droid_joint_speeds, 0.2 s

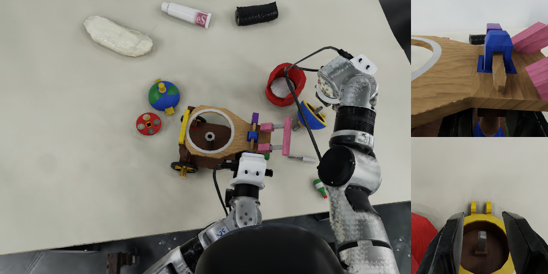R joints -83 -22 -44 64 39 47 -73, 394 -280 74, 19 -35 -92, -89 -46 0, 34. L joints -32 3 -51 -2 -13 11 50, 315 -75 108, 97 -24 1, -24 -97 0, 22. Camera 94 49 686, 37 -5 -93, -13 -99 0

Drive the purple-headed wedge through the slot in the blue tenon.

[-0.02, -0.02, 0.03, 0.08, 0.00, -0.04, 0.02, 0.58, 0.01, -0.02, 0.01, 0.00, 0.00, 0.02, 0.02, 1.00]
